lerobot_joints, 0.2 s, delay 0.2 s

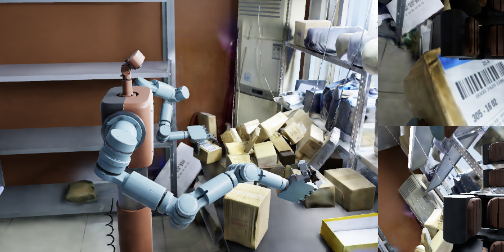R joints 154 -76 36 61 28 -42 -35, 678 -250 330, 10 87 48, -56 -35 75, 42, tips -73 -72 109, -80 -123 116, -57 -136 114, -14 -82 62, 5 -91 50. L joints -145 -45 40 108 41 -107 69, 356 550 59, -5 30 -95, 80 59 14, 100, tips -70 59 116, -101 179 109, -71 179 110, -12 82 61, 8 91 50. Torso joints 186. Base. Head 0 50. Camera 204 -1536 966, 3 94 -34, 100 -3 0
{"right_j1.pos": 154.2, "right_j2.pos": -76.1, "right_j3.pos": 35.7, "right_j4.pos": 60.7, "right_j5.pos": 28.2, "right_j6.pos": -41.6, "right_j7.pos": -34.6, "right_grip.pos": 29, "right_thumb_x.pos": -73.1, "right_thumb_y.pos": -72.4, "right_thumb_z.pos": 108.7, "right_index_x.pos": -79.6, "right_index_y.pos": -123.1, "right_index_z.pos": 115.8, "right_middle_x.pos": -57.5, "right_middle_y.pos": -136.4, "right_middle_z.pos": 114.0, "right_ring_x.pos": -14.1, "right_ring_y.pos": -81.6, "right_ring_z.pos": 61.9, "right_little_x.pos": 5.4, "right_little_y.pos": -91.0, "right_little_z.pos": 50.0, "left_j1.pos": -144.7, "left_j2.pos": -45.2, "left_j3.pos": 39.9, "left_j4.pos": 107.6, "left_j5.pos": 41.1, "left_j6.pos": -107.5, "left_j7.pos": 68.8, "left_grip.pos": 68, "left_thumb_x.pos": -70.3, "left_thumb_y.pos": 58.5, "left_thumb_z.pos": 115.5, "left_index_x.pos": -100.9, "left_index_y.pos": 178.8, "left_index_z.pos": 109.5, "left_middle_x.pos": -70.9, "left_middle_y.pos": 178.9, "left_middle_z.pos": 110.4, "left_ring_x.pos": -12.0, "left_ring_y.pos": 82.0, "left_ring_z.pos": 60.6, "left_little_x.pos": 8.2, "left_little_y.pos": 90.9, "left_little_z.pos": 50.2, "t1.pos": 185.9, "forward.pos": 0.0, "left.pos": 0.0, "turn_left.pos": 0.0, "pan.pos": -0.1, "tilt.pos": 50.1}

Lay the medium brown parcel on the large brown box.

{"right_j1.pos": 154.2, "right_j2.pos": -76.1, "right_j3.pos": 35.7, "right_j4.pos": 60.7, "right_j5.pos": 28.2, "right_j6.pos": -41.6, "right_j7.pos": -34.6, "right_grip.pos": 31, "right_thumb_x.pos": -73.1, "right_thumb_y.pos": -72.5, "right_thumb_z.pos": 108.7, "right_index_x.pos": -79.4, "right_index_y.pos": -122.9, "right_index_z.pos": 115.7, "right_middle_x.pos": -57.4, "right_middle_y.pos": -136.1, "right_middle_z.pos": 114.0, "right_ring_x.pos": -14.1, "right_ring_y.pos": -81.5, "right_ring_z.pos": 61.7, "right_little_x.pos": 5.3, "right_little_y.pos": -91.0, "right_little_z.pos": 49.8, "left_j1.pos": -148.4, "left_j2.pos": -43.1, "left_j3.pos": 40.8, "left_j4.pos": 112.4, "left_j5.pos": 40.6, "left_j6.pos": -107.4, "left_j7.pos": 71.0, "left_grip.pos": 34, "left_thumb_x.pos": -71.1, "left_thumb_y.pos": 58.6, "left_thumb_z.pos": 115.7, "left_index_x.pos": -101.3, "left_index_y.pos": 179.4, "left_index_z.pos": 109.2, "left_middle_x.pos": -71.0, "left_middle_y.pos": 179.2, "left_middle_z.pos": 110.4, "left_ring_x.pos": -12.0, "left_ring_y.pos": 82.2, "left_ring_z.pos": 61.0, "left_little_x.pos": 8.2, "left_little_y.pos": 90.8, "left_little_z.pos": 50.0, "t1.pos": 186.0, "forward.pos": 0.0, "left.pos": 0.0, "turn_left.pos": 0.0, "pan.pos": -0.1, "tilt.pos": 50.1}
